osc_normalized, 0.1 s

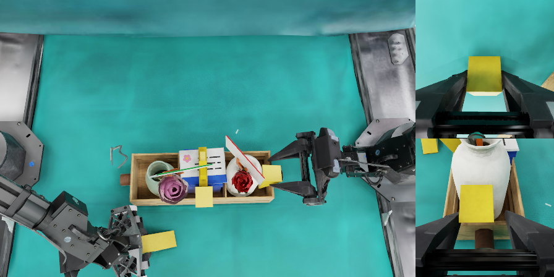R -39 -161 80, 1 88 -47, 100 -1 1, 52. L -186 127 21, 5 -25 -97, 98 19 0, 36. Camera -222 0 827, 33 -2 -94, -1 -100 2

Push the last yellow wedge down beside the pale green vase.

[0.003, -0.004, -0.003, -0.005, 0.003, -0.006, -0.54, 0.000, 0.000, 0.000, 0.000, 0.000, 0.000, 0.32]
